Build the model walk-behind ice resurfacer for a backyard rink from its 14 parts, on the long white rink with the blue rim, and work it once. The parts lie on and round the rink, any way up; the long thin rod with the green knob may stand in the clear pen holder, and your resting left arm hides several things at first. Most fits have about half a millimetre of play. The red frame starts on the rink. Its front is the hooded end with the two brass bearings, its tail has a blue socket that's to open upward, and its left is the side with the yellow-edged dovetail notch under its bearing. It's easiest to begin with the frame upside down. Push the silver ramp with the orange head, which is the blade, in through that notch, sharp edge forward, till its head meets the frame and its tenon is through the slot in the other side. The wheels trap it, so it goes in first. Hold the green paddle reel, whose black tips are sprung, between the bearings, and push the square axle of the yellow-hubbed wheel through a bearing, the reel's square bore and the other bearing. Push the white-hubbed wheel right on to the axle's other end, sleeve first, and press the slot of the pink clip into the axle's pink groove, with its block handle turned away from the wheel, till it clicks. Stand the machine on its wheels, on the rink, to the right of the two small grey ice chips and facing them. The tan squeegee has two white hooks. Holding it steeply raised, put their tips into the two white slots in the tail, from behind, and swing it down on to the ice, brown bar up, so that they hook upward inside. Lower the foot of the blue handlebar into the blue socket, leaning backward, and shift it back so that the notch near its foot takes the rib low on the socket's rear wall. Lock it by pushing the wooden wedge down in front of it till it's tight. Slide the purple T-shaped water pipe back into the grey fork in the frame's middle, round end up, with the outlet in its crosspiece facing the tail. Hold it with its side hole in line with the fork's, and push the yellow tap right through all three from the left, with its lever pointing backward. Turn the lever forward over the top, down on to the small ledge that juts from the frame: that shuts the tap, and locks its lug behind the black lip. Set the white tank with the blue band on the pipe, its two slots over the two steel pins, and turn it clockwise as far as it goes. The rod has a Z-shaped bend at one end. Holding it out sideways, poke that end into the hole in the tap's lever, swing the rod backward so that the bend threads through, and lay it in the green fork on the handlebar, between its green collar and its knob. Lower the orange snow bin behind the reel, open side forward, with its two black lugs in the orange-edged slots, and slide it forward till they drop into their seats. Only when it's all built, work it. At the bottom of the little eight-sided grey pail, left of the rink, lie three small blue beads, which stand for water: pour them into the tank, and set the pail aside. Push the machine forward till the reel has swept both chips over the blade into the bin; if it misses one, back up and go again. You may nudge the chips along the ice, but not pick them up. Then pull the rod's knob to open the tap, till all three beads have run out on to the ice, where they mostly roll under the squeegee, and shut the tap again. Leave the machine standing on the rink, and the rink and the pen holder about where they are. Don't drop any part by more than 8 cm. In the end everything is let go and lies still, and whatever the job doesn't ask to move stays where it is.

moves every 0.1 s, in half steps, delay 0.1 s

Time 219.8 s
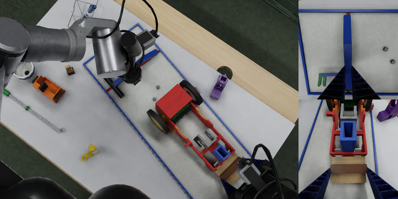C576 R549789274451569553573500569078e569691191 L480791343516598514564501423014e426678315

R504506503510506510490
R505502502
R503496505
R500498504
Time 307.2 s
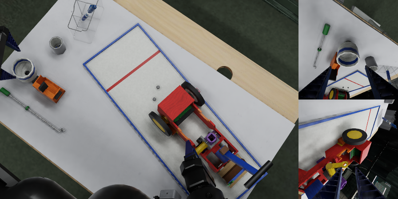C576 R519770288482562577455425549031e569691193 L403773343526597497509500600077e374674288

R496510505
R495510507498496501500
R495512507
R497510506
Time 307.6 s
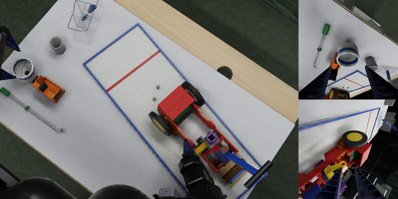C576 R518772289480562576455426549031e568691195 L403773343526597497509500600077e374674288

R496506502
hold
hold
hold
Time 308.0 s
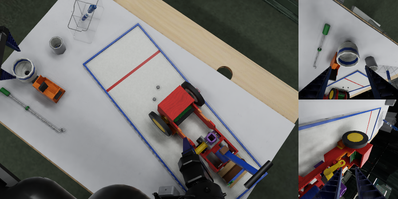C576 R517773290480562576455426549031e568692196 L403773343526597497509500600077e374674289

L506500499501500515500
L510500497503502530500
L521496498504506534500
L521498498504504534500
L518504500501504520500
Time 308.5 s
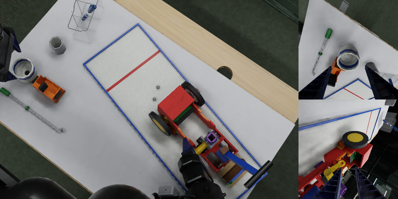C576 R517773290480562576455426549031e568692196 L404773343504600499508500600077e374671291

L511512499
L500518500
L501520502
L502518504
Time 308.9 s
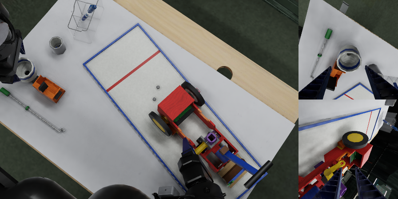C576 R517773290480562576455426549031e568692196 L405776342499600499509501600077e376672293

L501512502
L501512502
L502514504
L501514502
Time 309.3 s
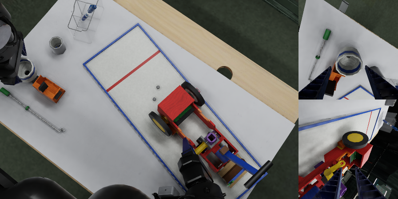C576 R517773290480562576455426549031e568692196 L406779342499600499509501600077e378674293

L499512503
L501512502
L502512504
L502512504
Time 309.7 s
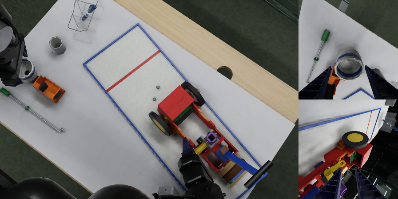C576 R517773290480562576455426549031e568692196 L405782342499600499509501600077e379676293

L502508504
L501502502502500499460
L501498502502500499460
L500498500500500500460
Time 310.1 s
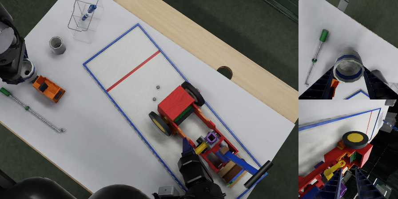C576 R517773290480562576455426549031e568692196 L406784343499600500509500600061e379678293

L501498502500502500460
L501498502500502500460
L501498502500500500460
hold
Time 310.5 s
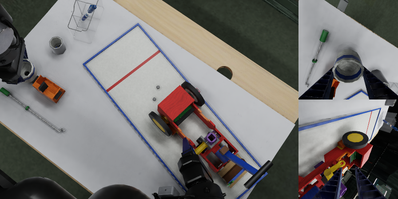C576 R517773290480562576455426549031e568692195 L406784342499600500510500599060e379677293

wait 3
R508490480505498504500 L512470505
R516482458510496506500 L520442508
R523480449512498505500 L526434511502504499490
R518486461515498508540 L545460508500508500490
R515494474517496511540 L565482511500510500490
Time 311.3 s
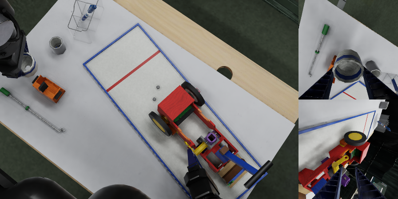C576 R520770282475555579456420542038e568691184 L409774344499600500511501599060e378672295

R517506482510500506540 L548494509501506497490
R522506486508502502524e478512462 L545494508501506497490
R512500489508498502512 L529496503
R513504491504500500500 L522496504
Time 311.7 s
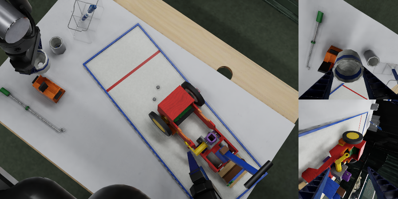C576 R522770277470547583460415534088e564694173 L419772346500600500515500599060e382674298

R508498498 L535494502501504502490
R505494504 L564490502500508500490
R503494505 L581488502499512498490
R503494505 L551492502500508500490
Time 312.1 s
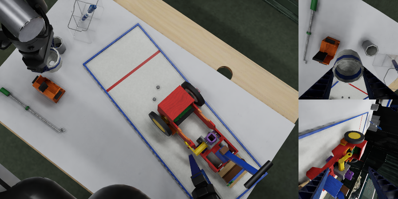C576 R522771276470547583460415534089e564694172 L428771346499600499519501598060e386676301

R503494505 L551492498502506499490
R503494505 L559490491500508500490
R503494505 L578488488501512497490
R503494505 L549490494502508499490
